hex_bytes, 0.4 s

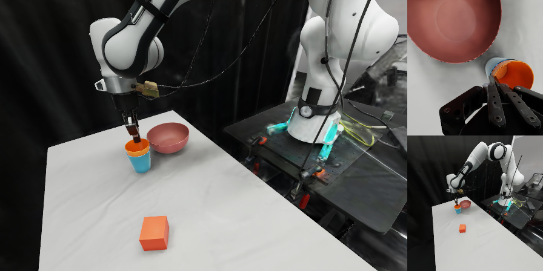R -240 353 504, 4 99 -12, 31 -13 -94, 3. Camera 459, -2 57 82, 100 3 0

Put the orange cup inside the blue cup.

83580B8127FE8298179CD
